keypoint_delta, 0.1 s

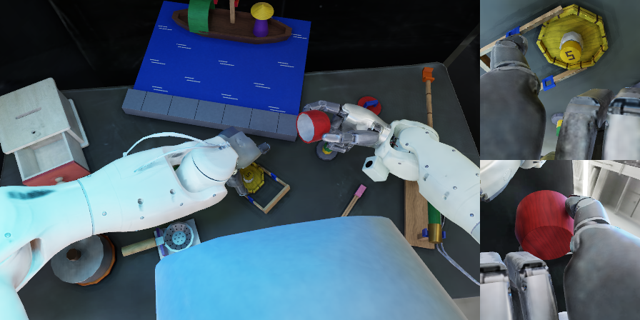R 152 604 297, -89 -26 -36, 44 -41 -80, 59, tips -49 -62 202, -47 -133 201, -20 -77 98, -1 -80 91, 17 -86 81. L 16 738 261, 1 100 -1, 37 1 93, 95, tips -62 47 198, -65 158 196, -20 75 101, 0 78 94, 18 84 83. Camera 791, 0 93 36, 100 0 0

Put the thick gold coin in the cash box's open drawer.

R500500500519482466481518535t500500500i500500500 L503501494499499501496501503
